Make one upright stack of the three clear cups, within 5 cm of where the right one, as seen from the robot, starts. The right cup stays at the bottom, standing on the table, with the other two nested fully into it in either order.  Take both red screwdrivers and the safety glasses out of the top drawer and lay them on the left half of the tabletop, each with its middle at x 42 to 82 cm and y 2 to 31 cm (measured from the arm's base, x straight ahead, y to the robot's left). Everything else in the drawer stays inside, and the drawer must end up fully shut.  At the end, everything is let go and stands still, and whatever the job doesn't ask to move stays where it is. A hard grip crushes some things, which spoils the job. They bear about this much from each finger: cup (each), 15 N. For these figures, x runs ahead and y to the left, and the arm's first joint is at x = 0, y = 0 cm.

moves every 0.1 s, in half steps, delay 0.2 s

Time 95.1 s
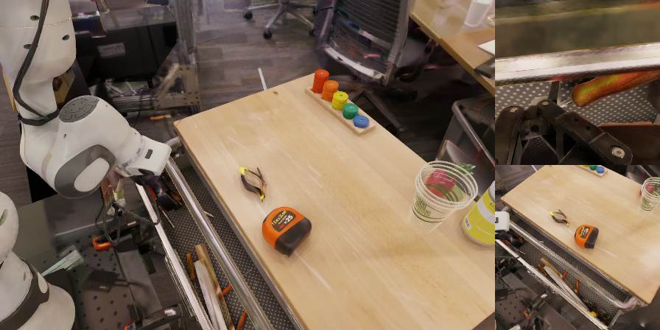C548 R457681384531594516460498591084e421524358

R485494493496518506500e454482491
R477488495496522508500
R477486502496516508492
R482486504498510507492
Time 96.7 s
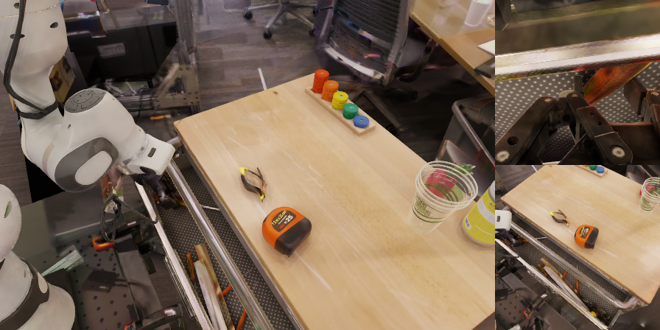C548 R458678379528595510463501593046e419520354

R481506530496478506500
R474502539495478510500
R479500535496482508500
R480498528494488513500
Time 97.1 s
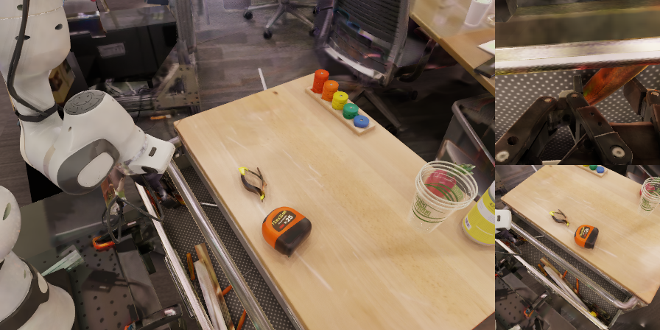C548 R456679381526596511456501590046e419519354

R478500521490492519500
R474504518487494522489
R479502518486496520489
R488502515489496517492
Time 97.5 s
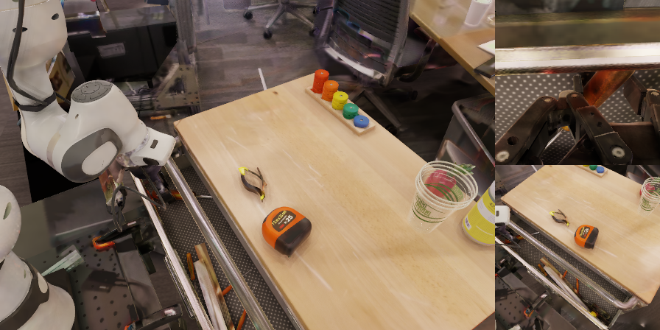C548 R451679384517598507455501589043e418517352

R498504505493498509500
R502506495498500505500
R505506485499504503500
R505508483501506502500
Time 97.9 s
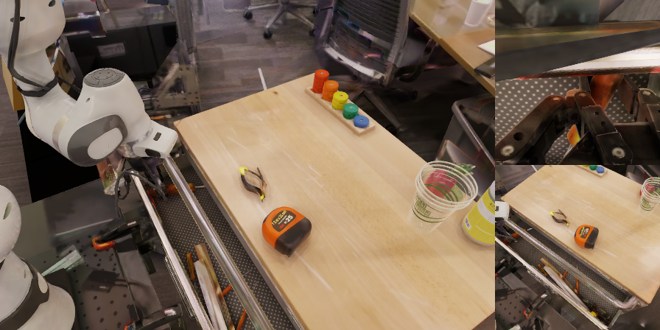C548 R448679386510599504455501589034e418516349

R505506483
R506504487
R507504491
R507504495
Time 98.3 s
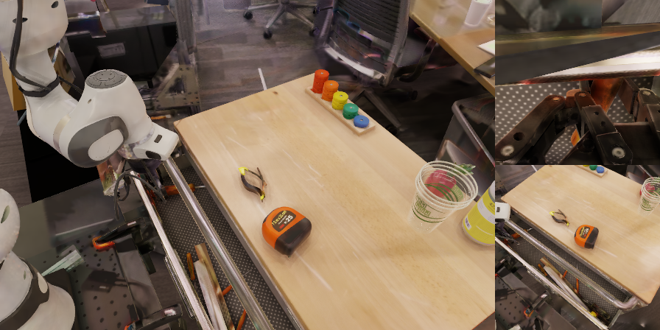C548 R448680385509600503457501590034e420515349

R507504495502502499465
R509504495501500497465
R509504497501500497469
R509504497501500497474
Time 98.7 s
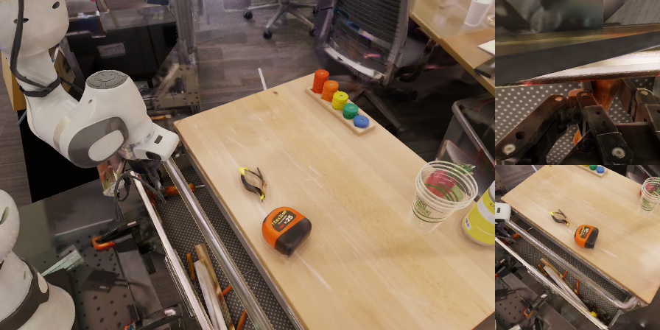C548 R448680385509600503457501590026e420516349

R509504497501500497475
R509504497501500497475
R506504498
R502506499
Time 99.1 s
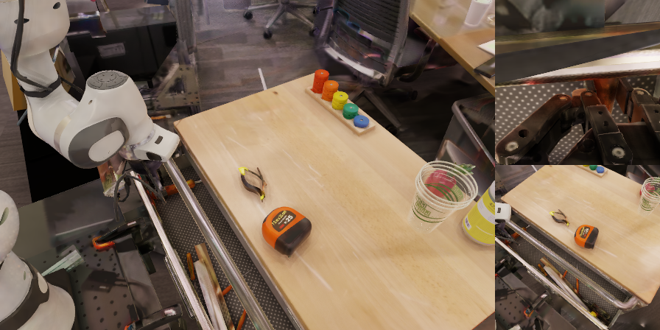C548 R449680384509600503458501591025e420516349

R501506502
R501504502
R501504502
R501504502
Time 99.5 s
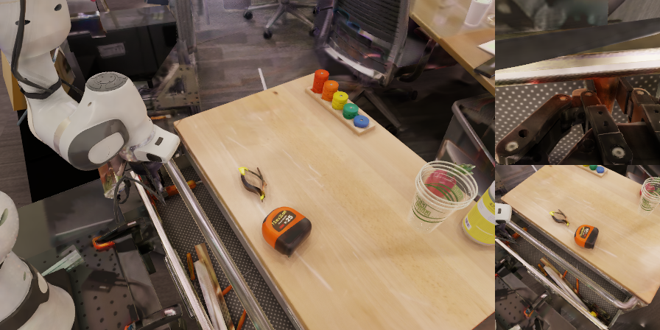C548 R449680384510599504458501591025e420516349

R501504502
R501504502
R501504502
R497486497
R492470490
R498452490503492503490
R505434490506486506490
R507424491507486512490
R507422489506488521490
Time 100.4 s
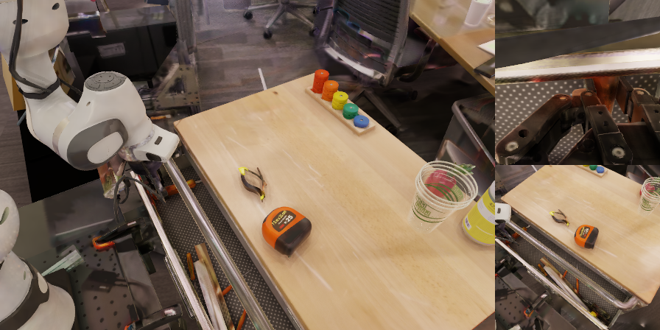C548 R449678384510599505455500589025e421514346

R502432489501492525490
R500442489495494527490
R498452490491496527490
R492462495488498526490
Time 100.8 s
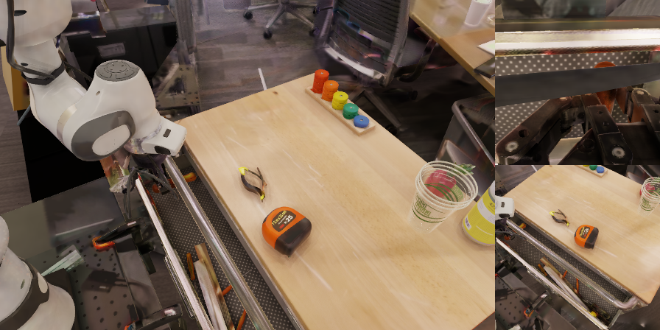C548 R451671383500600506452495588025e425509337

R487466498488498526490
R486468497488498526490
R480466490487498528490
R475460484487498528490
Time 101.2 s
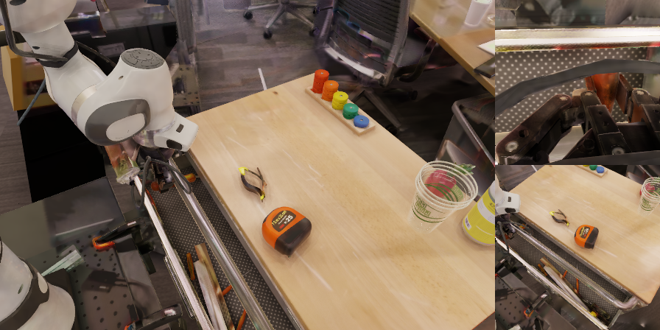C548 R449668382488599500452494588025e426507331

R461454476488498526490
R452448468489500523490
R447442466490500520490
R444436463490500520490
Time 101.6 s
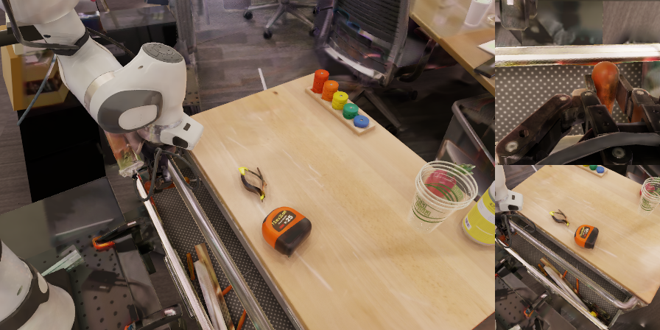C548 R445666379476597493453495588025e426506329

R446430462487500522490
R448426461485500522490
R452420460480502528490
R455414459477502532490
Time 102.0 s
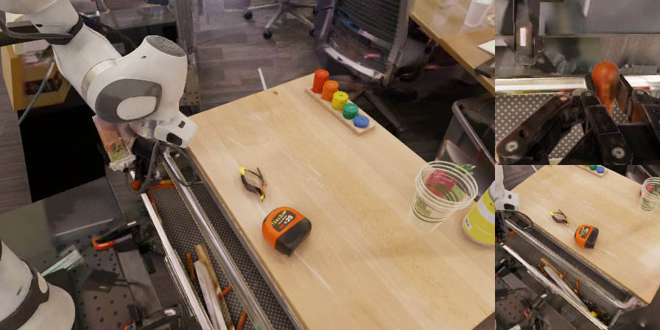C548 R438660374466593486451495587025e423504325

R458400455474502535490
R460388455472500535490
R460368455475498530490
R460352455478496523490
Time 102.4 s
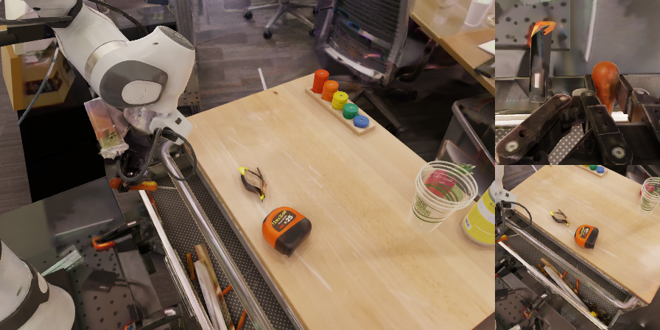C548 R431650368451583475451497587025e420502319

R470340458488490508490
R479332461497486497490
R509356473507482483490
R533384486516480473490
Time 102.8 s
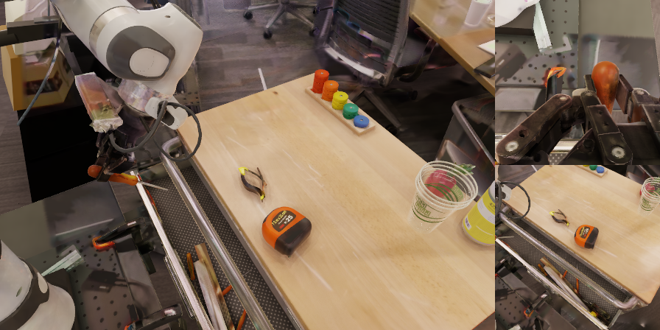C548 R427632363445576466446499584025e415500311

R553432500521480469490
R563468509523482468490
R553490511519486476490
R557510516520488478490
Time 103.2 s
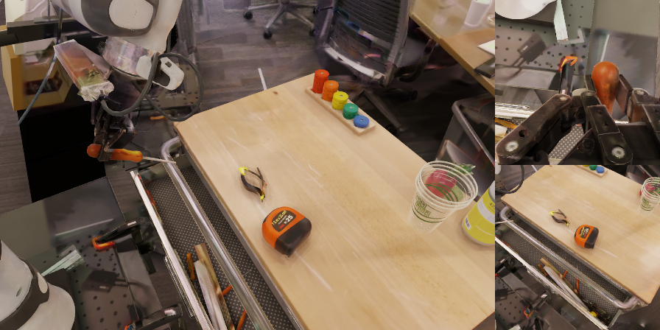C548 R436620363461587469438501579025e407498299

R562520518520488480490
R571524519522488479490
R576528522520490480490
R579530525520490480490
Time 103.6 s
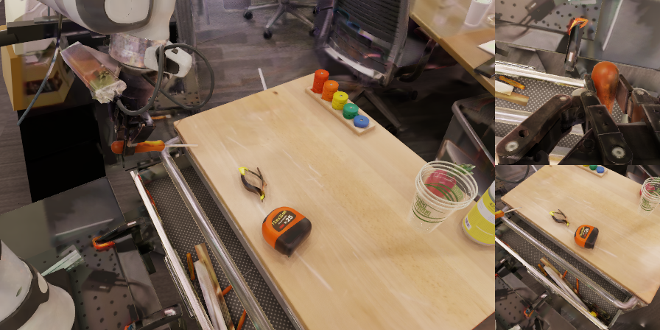C548 R446623368474594476434501575025e406498298

R580534528520490480490
R555524518515492488490
R555524518513494489490
R563526522514496486490
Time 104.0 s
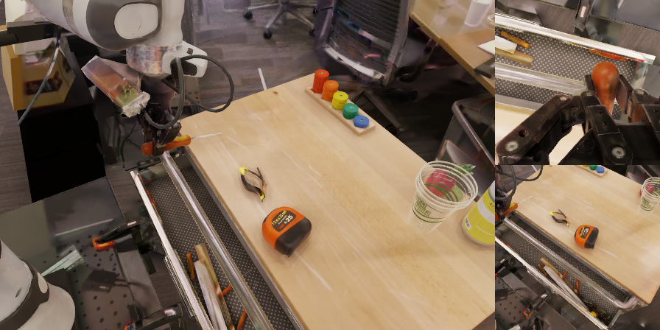C548 R458628372486598485431501572025e408498300

R574530529515496484490
R555524518511496490490
R558526520512498492490
R566526525513498489490
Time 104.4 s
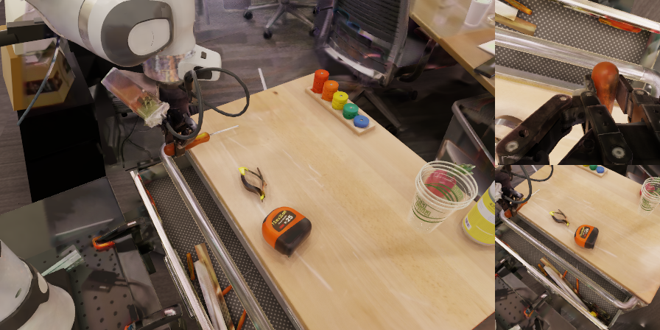C548 R467633376493599492429501571025e412498304

R579528531514498486490
R584532533512498487490
R587534535512498487490
R582532534511498490490
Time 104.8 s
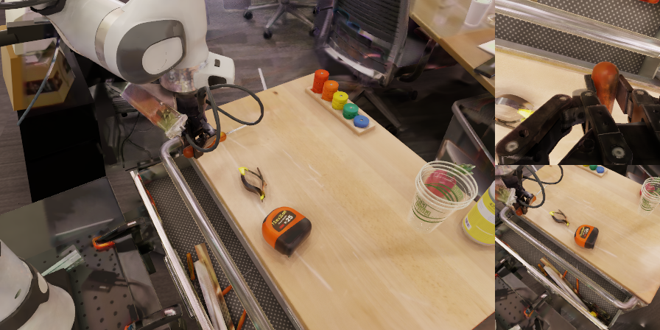C548 R476638380500600500429500571025e417499309

R565522528508500493490
R556518525506500494490
R549512523505500496490
R544508522505500496490
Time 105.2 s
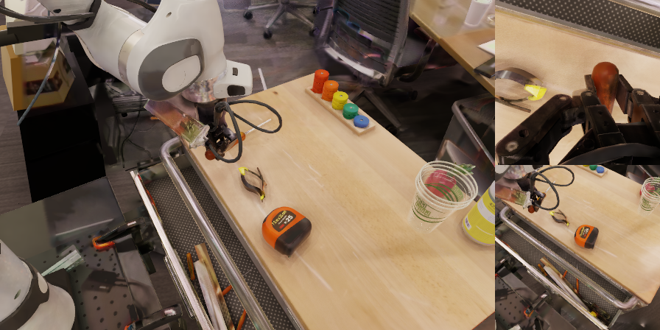C548 R486643384505600504429500571025e423501316

R538504518
R528506513
R518508508
R513508506
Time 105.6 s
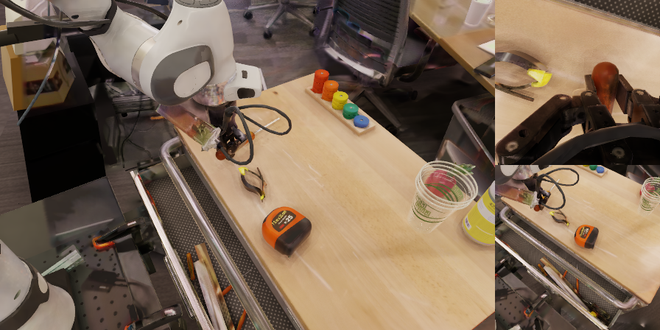C548 R490645386507600506429501570025e426503319

R510510505
R508510505
R508510505
R508504505
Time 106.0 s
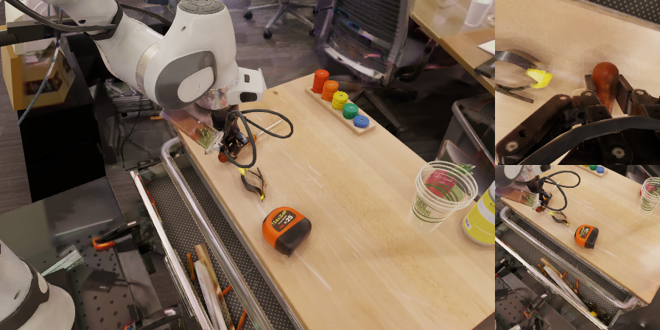C548 R491648386507600506429501570025e428504321

R508498505
R508494505
R508492504
R508494504
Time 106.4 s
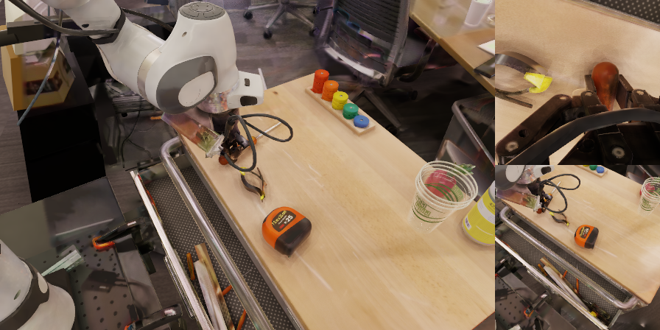C548 R491649387507600506429501570025e429504322

R503494503
hold
R496498501
R494500500
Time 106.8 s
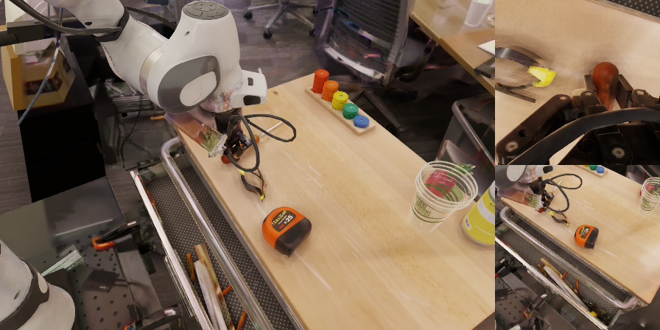C548 R493648387507599507429500571025e429504322

R496500499
hold
hold
hold
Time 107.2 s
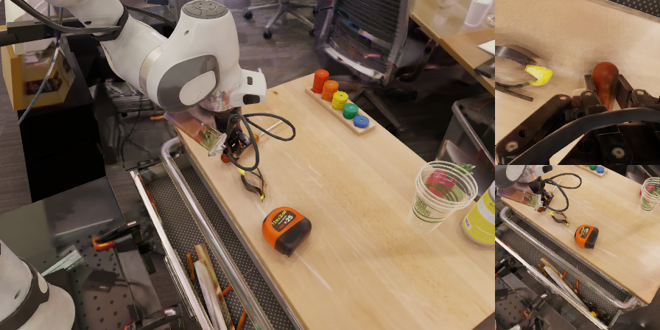C548 R492648387507599507429500570025e429504323

hold
hold
hold
hold
hold
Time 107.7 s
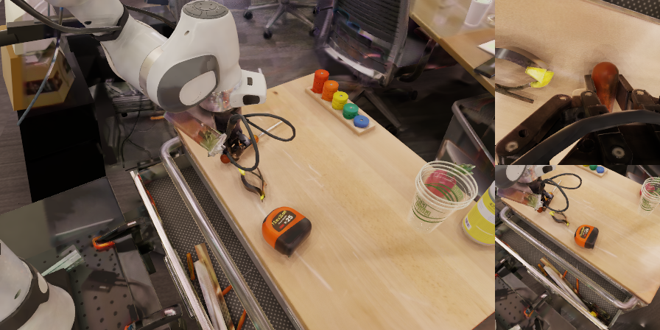C548 R492649387507600507429500570025e429504323

R500498500502500499518
R500498500502500499518
R500498500501500497518
R500498500501498497511
hold
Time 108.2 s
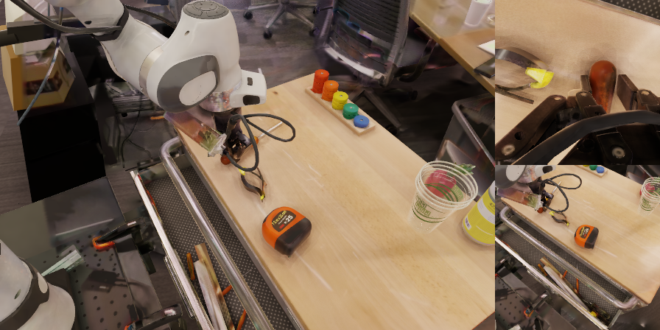C548 R492649387507600507429500571042e429504323

hold
hold
hold
hold
hold
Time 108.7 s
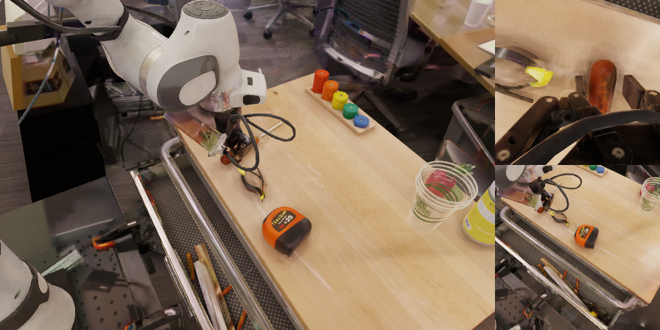C548 R492648387507599507429500570043e429504323

R499500496
R496500495
R492470490
R486442486
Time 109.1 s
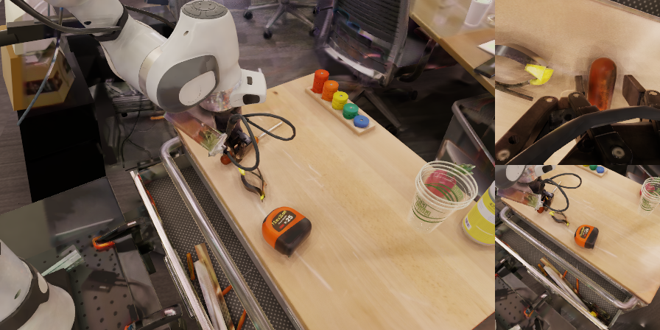C548 R492648387508599507429500570043e428504322

R478416485499504503500
R467404484498506507500
R439428484500516517500
R416460486501522525500
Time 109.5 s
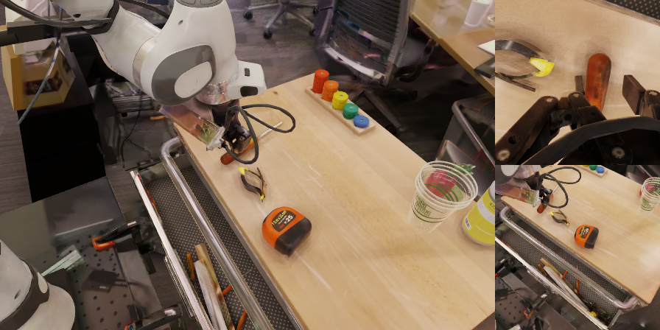C548 R491640387508599508428500569043e424502317

R417488487502522525500
R412508491501524527460
R407516491503528531460
R420516495502526529460
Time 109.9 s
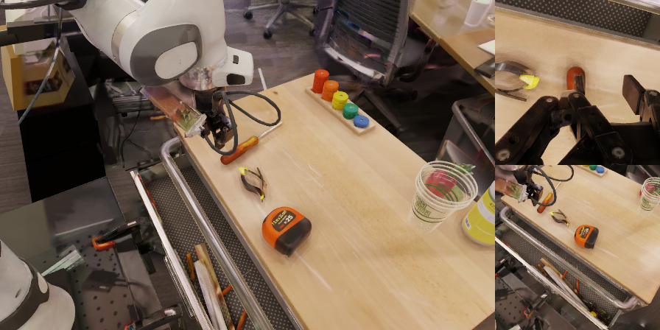C548 R480635385499600509434493575040e418499310

R418520496502526529470
R413524495505528530480
R418524496504526528490
R420534495506520523500
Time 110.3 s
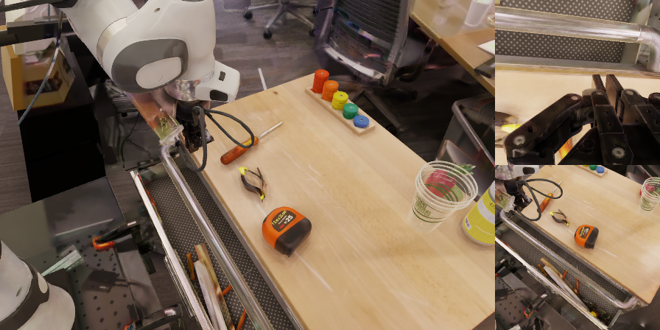C548 R469639384487598512445483582000e417499309

R424544495509516520500
R426552495514514516500
R434566498514510510500
R441576500515506505500
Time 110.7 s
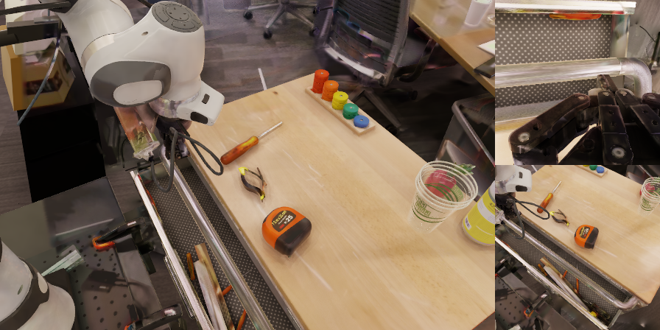C548 R456645383478596518455474585000e417499310

R459566504509504501500
R471572513506502498500
R477576525505500496500
R482580532505498496500
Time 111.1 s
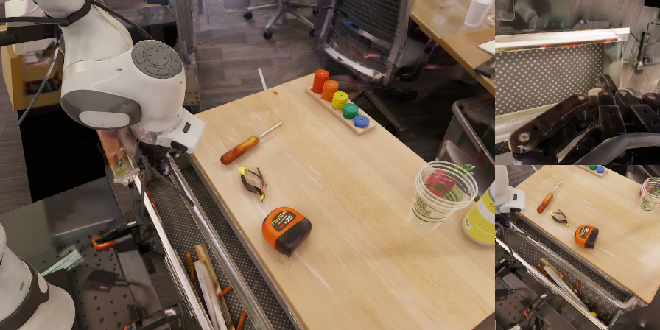C548 R448654381476594525457467584000e418500315

R488584538502498495500
R494584543
R497584546
R497580546
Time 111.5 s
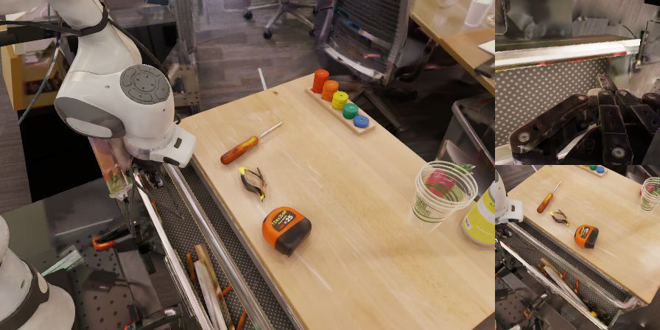C548 R445662383479594527455466583000e420504326

R497578544
R497570539
R496564537
R495554534
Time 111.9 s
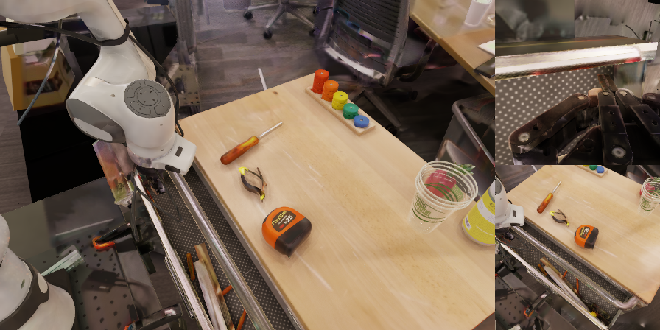C548 R444671386479594527455466583000e424509336

R492546531
R487534524498502505500
R486524520495502510500
R485518516493502515500
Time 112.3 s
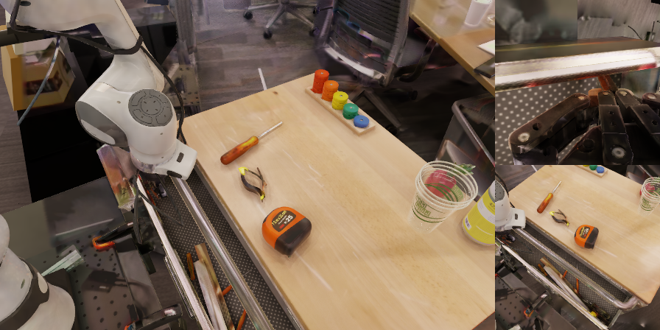C548 R443676387478594526455467583000e426512342

R483512517492504518500
R483510517492506520500
R486510514493506522500
R487510511493506522500
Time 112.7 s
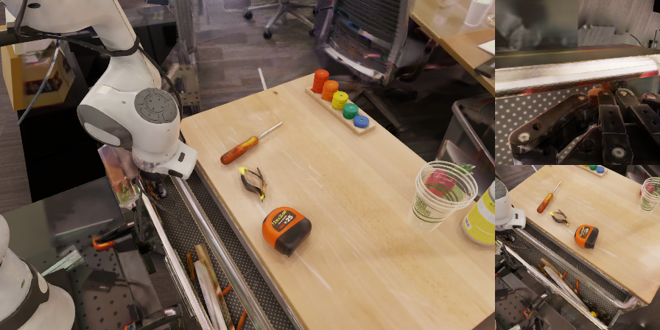C548 R441677387474594522455468583000e427513343

R486510509493506522500
R484512508494506519500
R481512507493506517500
R481512507495506515500
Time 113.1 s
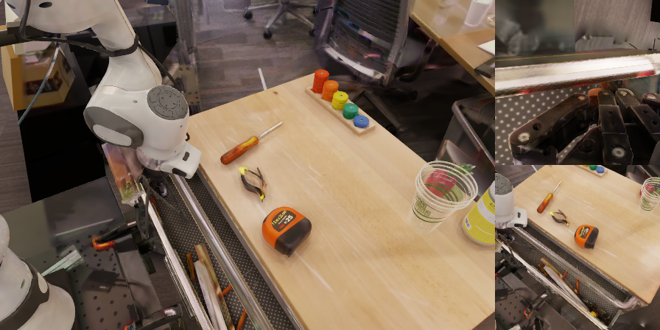C548 R441677387468593519457468584000e428513343

R479514506495506515500
R479514506495506515500
R479514506497504514500
R481514505496504512500
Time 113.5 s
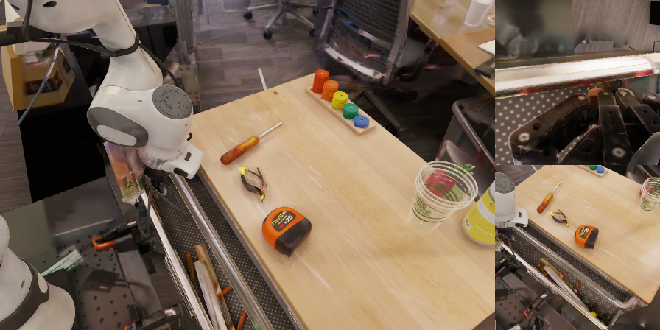C548 R441677387467592518458468585000e428513343

R481514505496504512500
R481514505496504512500
R481514505498504511500
R484514504497502510500
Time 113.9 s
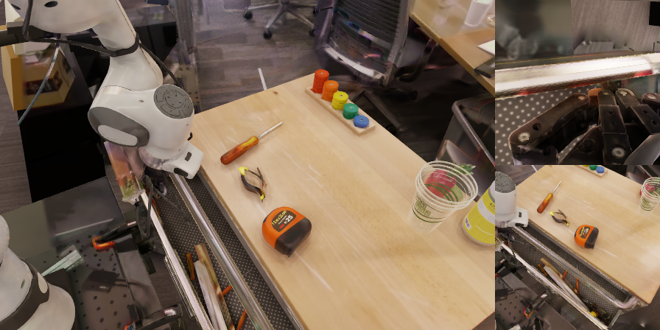C548 R440677387465592518459468585000e428513343

R487514500498502507500
R488512496
R489510493
R489510493
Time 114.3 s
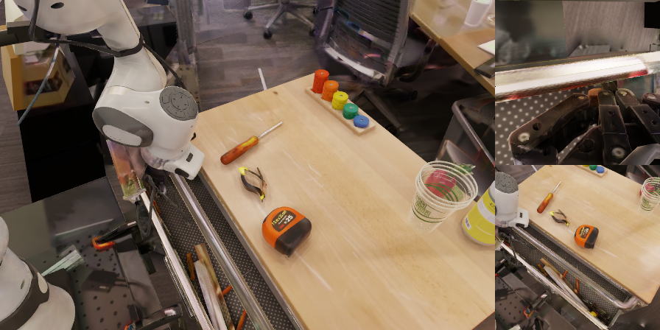C548 R439677388463591519461466586000e429514344

R489508493
R489508493
R488508496
R487508498
R487508498
R487508498
R488508496
R488508496
R488508496
R488508496
R488508496
R488508496
R487508498
R485508501
R485508501
R485508501
R485506501
R487506498
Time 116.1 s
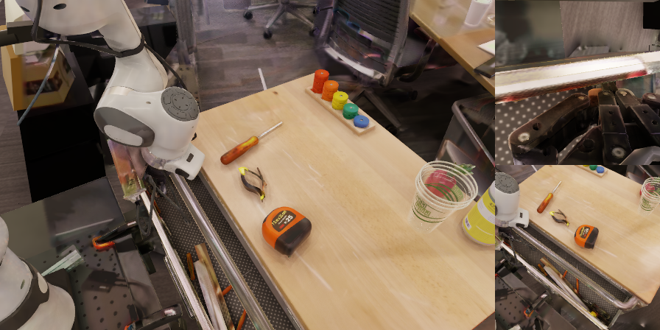C548 R439678389462591519462466586000e429514344

R487506498
R487506498
R487506498
R487506498
R485506501
R484506504
R484506504
R486506503
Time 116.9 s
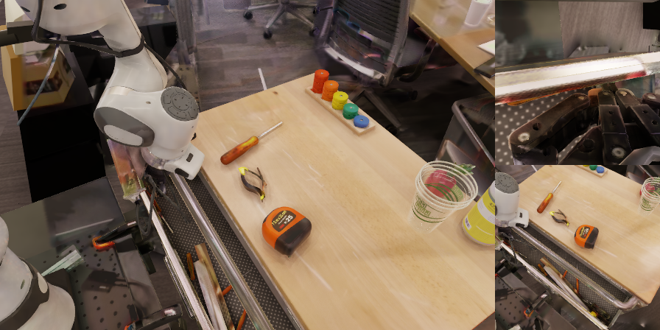C548 R439678389462591519462466586000e429515344

R489506500
R491504499
R493504498
R495504498
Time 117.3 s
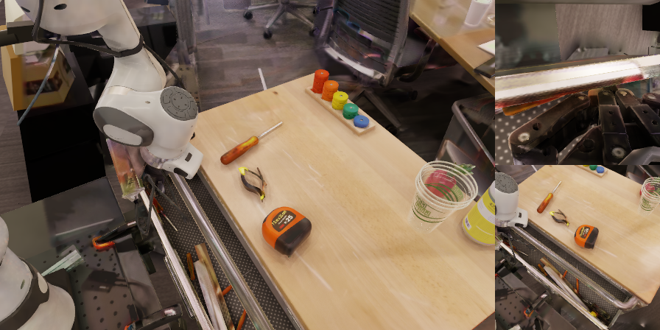C548 R438678390461590518462466586000e429515345

R495504498
R497504497
R502504493
R507504489
R509504484
R512504479
R514504474
R516504469
R518502466
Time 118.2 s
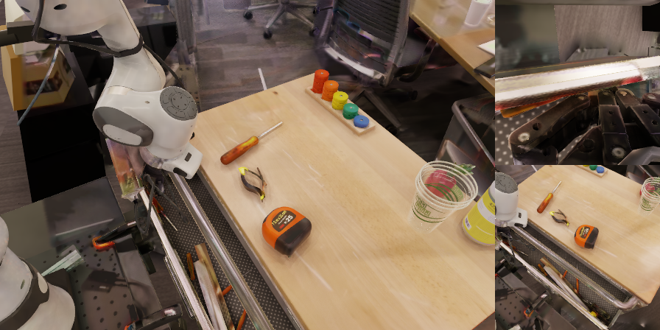C548 R438678389461590518462466586000e429515345

R521496471
R521492475
R522492473
R520492474
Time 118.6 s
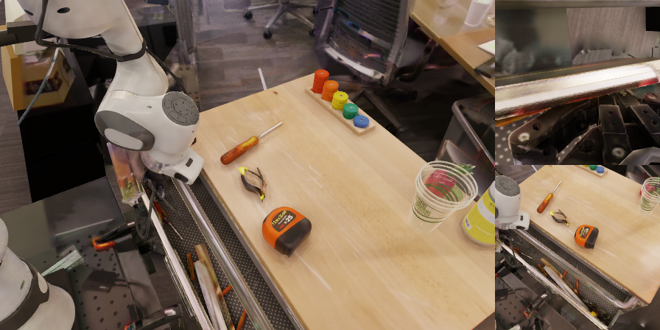C548 R438680386461590517463467587000e430515345

R519492476
R518492479
R517492481
R519490487504496492500
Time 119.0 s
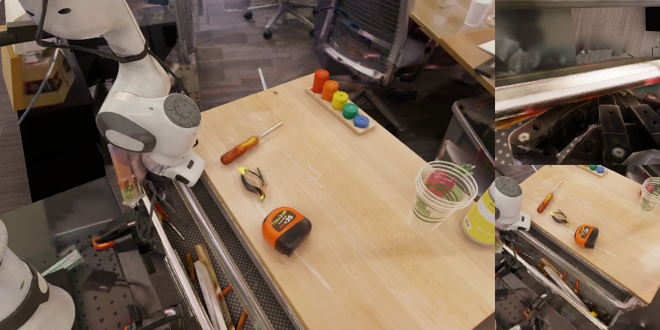C548 R439680386461590517464467587000e430515345

R519490495505496490500
R524490496509496484500
R527490499512498479500
R532490501512498474500
R536492504511500473500
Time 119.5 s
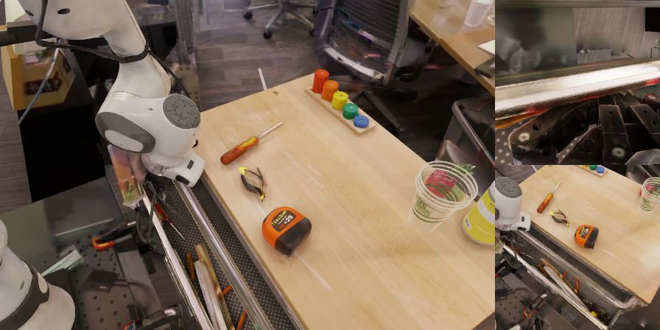C548 R439680385462591519462466586000e430515345

R533490503509498478500
R530490502507498483500
R533476497503498486500
R536462493504500488500
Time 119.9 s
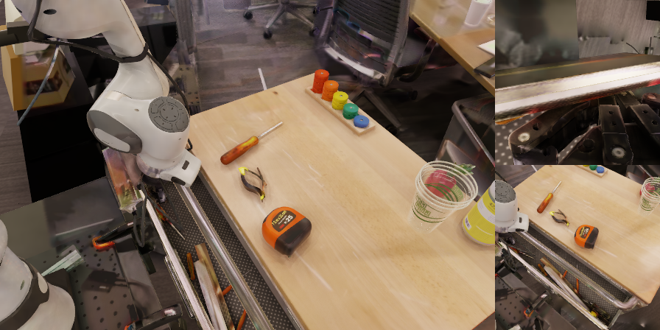C548 R440680386468592522459466585000e429515344

R540450486502500489500
R543438478500500487500
R552438460494500483500
R557440446489498481500
